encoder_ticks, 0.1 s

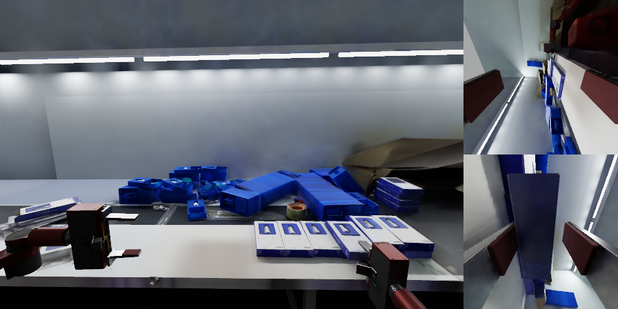R joints 118 -100 -66 -107 18 46 -123, 663 -394 49, 100 -7 -1, 1 1 100, 49. L joints -141 -49 143 -76 31 -64 -2, 593 252 159, 0 -100 -1, 0 1 -100, 92. Torso joints 264. Base. Camera 70 0 462, 98 -1 -18, -1 -100 -1
3392,910,1297,833,2250,2573,650,49,441,1488,3674,1178,2398,1319,2027,92,264,0,0,2048

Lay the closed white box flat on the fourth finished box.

3376,910,1297,808,2253,2581,650,49,441,1488,3674,1178,2398,1319,2027,92,264,0,0,2048
